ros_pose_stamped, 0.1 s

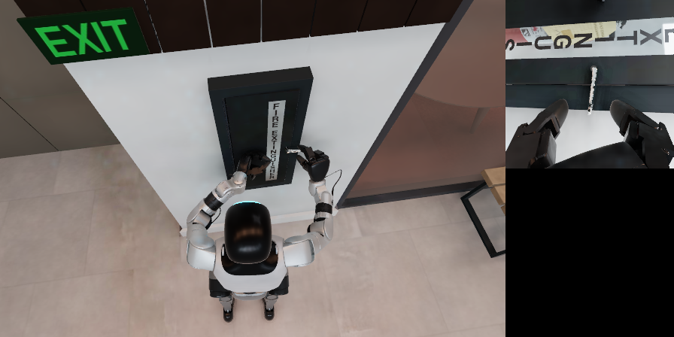R 395 -192 990, 82 56 -13, 13 4 99, 48, tips -14 57 135, -15 115 129, -48 46 59. L 351 -75 991, 9 -99 -11, 100 9 0, 0, tips -1 80 121, 0 86 128, 45 45 60. Camera -199 -20 1946, 48 1 -87, -2 -100 -2
right_pose: {position: {x: 0.3948, y: -0.1923, z: 0.9901}, orientation: {x: 0.364, y: 0.656, z: 0.591, w: 0.295}}
right_gripper: {position: 0.0478}
right_thumb: {thumb_x: -0.0138, thumb_y: 0.0569, thumb_z: 0.1349}
right_index: {index_x: -0.0149, index_y: 0.1149, index_z: 0.1293}
right_middle: {middle_x: -0.0481, middle_y: 0.0460, middle_z: 0.0586}
left_pose: {position: {x: 0.3514, y: -0.0747, z: 0.9915}, orientation: {x: 0.502, y: 0.551, z: -0.450, w: 0.492}}
left_gripper: {position: 0.0000}
left_thumb: {thumb_x: -0.0009, thumb_y: 0.0798, thumb_z: 0.1214}
left_index: {index_x: 0.0005, index_y: 0.0858, index_z: 0.1276}
left_middle: {middle_x: 0.0454, middle_y: 0.0454, middle_z: 0.0601}

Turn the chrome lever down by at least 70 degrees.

right_pose: {position: {x: 0.3971, y: -0.1906, z: 0.9908}, orientation: {x: 0.364, y: 0.656, z: 0.591, w: 0.295}}
right_gripper: {position: 0.0444}
right_thumb: {thumb_x: -0.0139, thumb_y: 0.0561, thumb_z: 0.1350}
right_index: {index_x: -0.0151, index_y: 0.1156, index_z: 0.1294}
left_pose: {position: {x: 0.3547, y: -0.0738, z: 0.9912}, orientation: {x: 0.501, y: 0.552, z: -0.449, w: 0.492}}
left_thumb: {thumb_x: -0.0009, thumb_y: 0.0802, thumb_z: 0.1212}
left_index: {index_x: 0.0006, index_y: 0.0863, index_z: 0.1279}
